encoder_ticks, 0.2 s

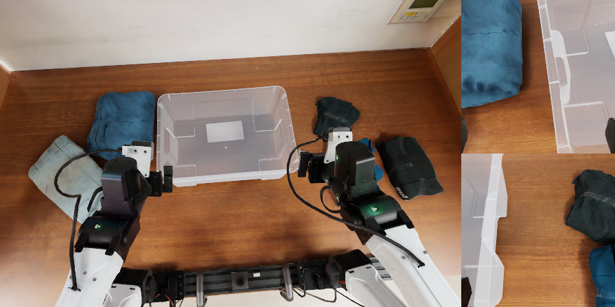R joints 9 53 34 -23 9 7, 294 -226 174, 75 -3 -67, -3 -100 1, 100. L joints -10 53 33 -21 -6 1, 295 222 165, 74 -1 -67, -9 -99 -9, 99. Camera 72 24 792, 36 -3 -93, -7 -100 0
2155,2648,2432,1788,2152,2128,100,1939,2646,2422,1809,1974,2063,99

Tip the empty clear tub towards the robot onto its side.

2178,2819,2621,1679,2150,2169,100,1935,2806,2612,1691,1974,2019,99
